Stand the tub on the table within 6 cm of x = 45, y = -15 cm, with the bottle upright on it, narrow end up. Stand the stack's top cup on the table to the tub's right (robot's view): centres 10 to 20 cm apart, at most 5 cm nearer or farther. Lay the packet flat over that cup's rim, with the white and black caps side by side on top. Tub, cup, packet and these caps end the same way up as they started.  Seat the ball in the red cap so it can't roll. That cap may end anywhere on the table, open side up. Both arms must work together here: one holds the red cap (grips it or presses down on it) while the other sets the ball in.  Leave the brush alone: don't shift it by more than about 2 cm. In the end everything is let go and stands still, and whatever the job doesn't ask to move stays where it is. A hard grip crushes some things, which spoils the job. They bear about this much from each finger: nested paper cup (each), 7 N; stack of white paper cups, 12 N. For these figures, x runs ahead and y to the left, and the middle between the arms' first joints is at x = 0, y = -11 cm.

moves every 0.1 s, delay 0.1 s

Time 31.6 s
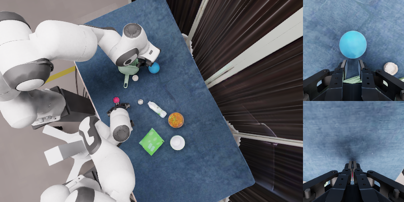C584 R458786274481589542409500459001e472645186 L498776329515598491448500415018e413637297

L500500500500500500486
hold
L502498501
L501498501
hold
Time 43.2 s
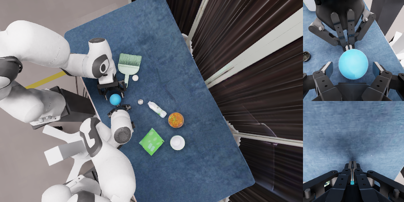C584 R460784271481589542409500460001e470642183 L455776282511576436401501484076e396627294

R505472493494498497499 L506482518508495504500
R508472498492498496499 L514494523512491506500
R515479504491499495499 L519503525514490507500
R519485507490499495499 L520505524514490507500
R524494511490498495540 L520506525515489507465
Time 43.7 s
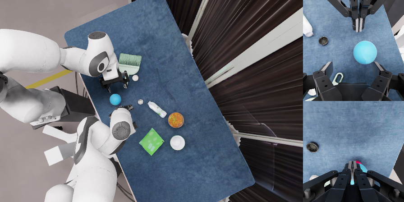C584 R466771269487595528410500457001e455631179 L463770294512588455405496468076e391624286

R527499511491498495540 L519508524514489507465
R529505510491498495540 L519509524514490507469
R527508510491498495536 L519510526515490507479
R524510511492499496527 L518510524514490506488
R520510510493499496518 L515509518512492505500
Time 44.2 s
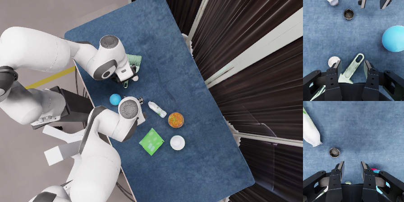C584 R480773274494599511412500453041e453633187 L473774307507598481414496449041e397627290

R515509507495499497509 L511508515509494505500
R508504505497500498500 L506505509505496503500
R506503503498500498500 L505504507504497502500
R507504502498499498500 L504503507505497502500
R507506504498499498500 L507504508506497502500
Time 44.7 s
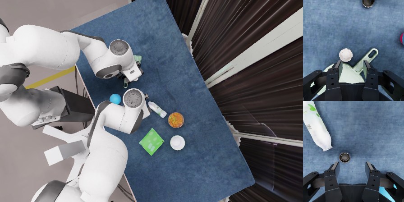C584 R485776276497600504412500452050e457636192 L476777312503600492419497442041e402629292

R506505505498500499500 L507504506504497501500
R506503504498500498500 L505503506504498501500
R505502504 L504502506504498501500
R505503503498499498500 L505502505504497502500
R505503503 L504503505503498502500
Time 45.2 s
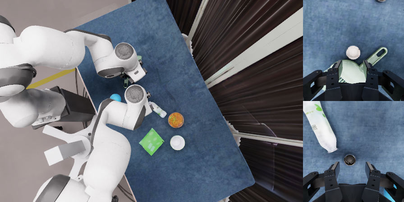C584 R487779277499600501413500451050e458639195 L479779315501600498422499438041e405631293

R503501503 L503502504
hold
hold
hold
hold
R501509501
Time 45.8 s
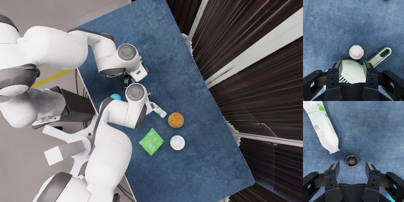C584 R488779277500600500413500451050e459640196 L480780316499600500422499437041e407632293

R502519501
R501521501
R502515502
R501503502500501499460
R500501501500501499460
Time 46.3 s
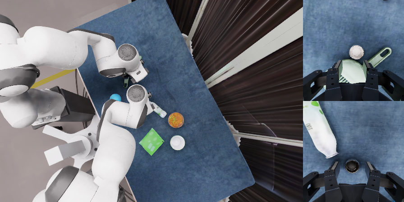C584 R489786277500600500413500451048e461643199 L480780316499600500422499437041e407632293

R500501500500500500460
R501500500500500500464
R501500500500500500473
R500500500500500500474
R500500500500500500474
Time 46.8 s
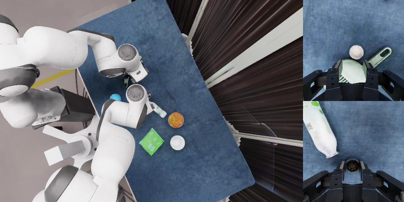C584 R489786278500600500412500452026e461643199 L480780316499600500422499437041e407632293

R500500500500500500474
R500494500
R500488500
R500475500
R499468499
R499478499
R498494498
R498505499
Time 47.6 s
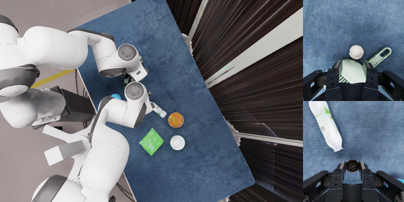C584 R489776278501600499412500452026e456638195 L480780316499600500422499437041e407632293

R500502500
hold
hold
hold
hold
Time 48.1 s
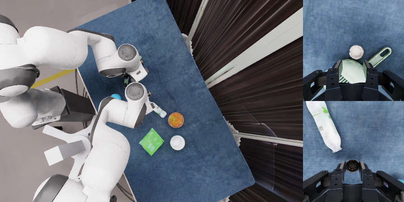C584 R489776278500600500412500452026e457638194 L480780316499600500422499437041e407632292

hold
R502493492 L500500499
R504486485 L500500498
R507479476 L500500498
R506478475 L501500498
R505479475
R506478475 L501500498
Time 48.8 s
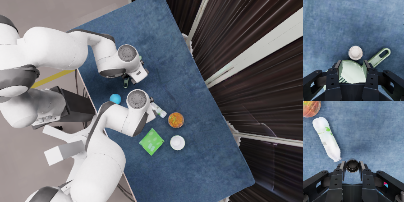C584 R492768268501600500412500452026e451632187 L480780315499600500422499437041e407632292

R507479474 L501500498
R507481473 L501500498
R507485472 L501500498
R507487471 L501500498
R508491469 L501500498
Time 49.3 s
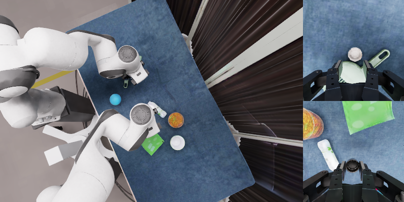C584 R496758252501600500412500452026e440625178 L480780314499600500422499437041e407632292

R509495468 L501500498
R509499468 L501500498
R510500468 L501500498
R510500468 L501500498
R510501468 L500500498
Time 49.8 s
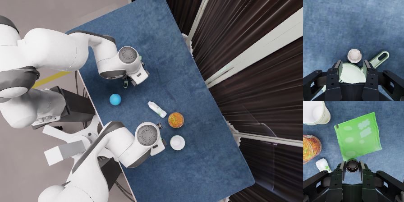C584 R501757237500600499412500452026e434622173 L480780313499600500422499437041e407632292

R509503472 L500500498
R507505477 L501500498
R506505482 L501500498
R504507488
R503509492
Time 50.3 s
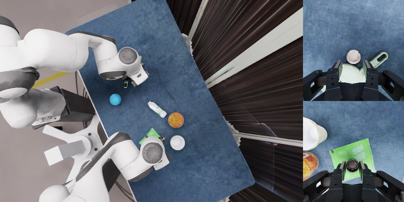C584 R505759223500600500412500452026e432622171 L480780312499600500422499437041e407631291

R502510495 L501500499
R503508495
R503505496
R502506499 L501500499
R502508500
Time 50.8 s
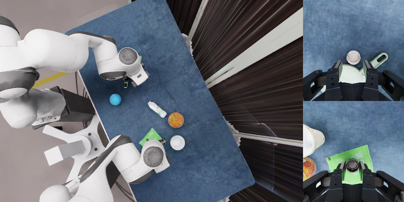C584 R505763221500600500412500452026e435622171 L481780312499600500422499437041e407631291

R502506500 L501500498
R502502500500500500517
R501500500500500500517 L501500498
R501500500500500500517 L501500498
R501500500500500500510 L501500498
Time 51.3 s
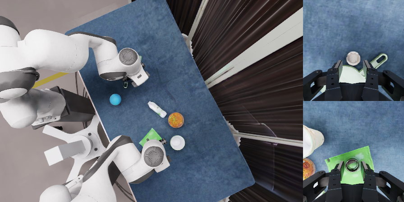C584 R505764221500600500412500452042e436622171 L481780311500600500422499437041e407632291

hold
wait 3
R500490500 L500510499
R500480500 L500521499
R504475490 L500523500
R507479480500501500500 L501516501
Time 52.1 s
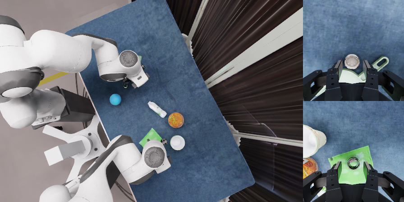C584 R506759220500600500413500452043e433622170 L481785310499600500422499437041e410633292

R511490471 L501504502501500499460
R512495470501502500500 L501501500500500499460
R512496471 L500501500500500500463
R512494470500502500500 L499501500500500500470
R512494470 L499501500500500500470
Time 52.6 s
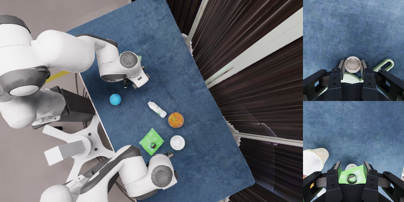C584 R513754204500600500411500455043e428621167 L481787311500600500422500437030e412635293

R512494470500501500500 L499501500500500500470
R513495470500502500500
R513495470
R512495473500501500500 L499496500
R509496478 L499492500
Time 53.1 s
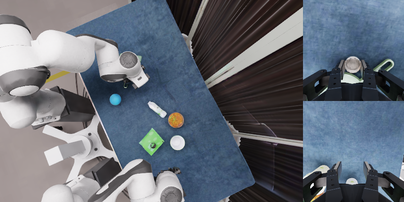C584 R520752190500600500410500457043e427620164 L481787311500600500422500437030e412635293

R507497482500501500500 L499489500
R504498491 L500492500
R504498492 L500491499
R503498492 L500490499
R504498490 L500487500
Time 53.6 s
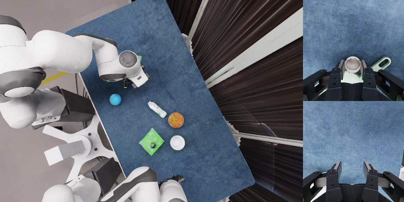C584 R523750183500600500409500458043e428620163 L481784311500600500422501437030e410633292

R504499491500501500500 L500488500
R503499494 L500491499
R503499493 L500492499
R503499493 L500491499
R503499494 L500491500
